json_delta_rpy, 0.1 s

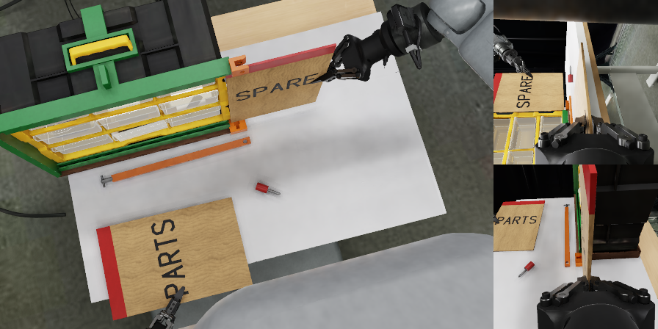R 466 -227 168, 0 74 -67, 100 -1 0, 4. L 137 139 6, 72 -67 -16, -12 11 -99, 11. Camera 120 1 1197, 20 -5 -98, -25 -97 0

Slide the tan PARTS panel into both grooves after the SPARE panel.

{"right": {"position": {"x": 0.0, "y": 3.5, "z": -0.1}, "grip": 0.00}, "left": {"position": {"x": 0.0, "y": 0.0, "z": 0.7}, "grip": 0.00}}
